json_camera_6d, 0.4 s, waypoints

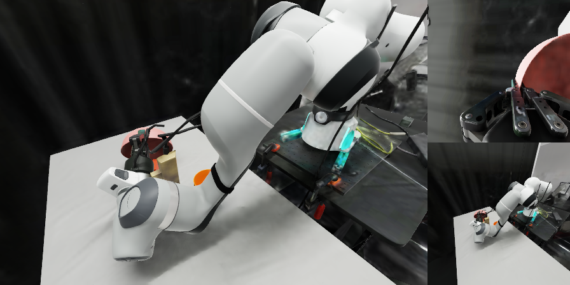R -225 -26 589, -20 -73 65, -1 67 75, 5. Camera 459, -3 -82 -57
{"arm": {"position": [-0.225, -0.026, 0.589], "rotation": [0.980, -0.141, 0.142, -0.012, 0.667, 0.745], "gripper": 0.005}}

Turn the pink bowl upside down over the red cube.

{"arm": {"position": [-0.223, -0.016, 0.577], "rotation": [0.981, -0.134, 0.142, 0.019, 0.790, 0.612], "gripper": 0.030}}
